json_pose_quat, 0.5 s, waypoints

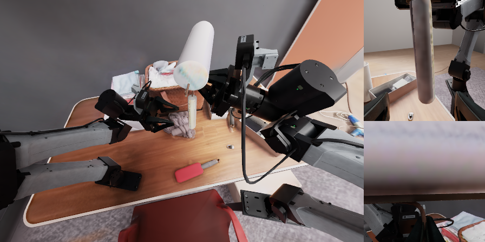R 184 -4 416, 16 95 27, 99 -16 -1, 4. L 182 66 277, -3 -100 9, -100 4 0, 60. Camera -47 -29 579, 56 16 -81, 17 -98 -8
{"right": {"position": [0.184, -0.004, 0.416], "rotation": [0.517, -0.462, -0.388, -0.607], "gripper": 0.004}, "left": {"position": [0.182, 0.066, 0.277], "rotation": [0.531, 0.470, -0.485, 0.511], "gripper": 0.060}}

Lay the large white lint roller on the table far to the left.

{"right": {"position": [0.185, -0.003, 0.418], "rotation": [0.517, -0.463, -0.388, -0.606], "gripper": 0.000}, "left": {"position": [0.183, 0.063, 0.278], "rotation": [0.530, 0.470, -0.485, 0.512], "gripper": 0.059}}
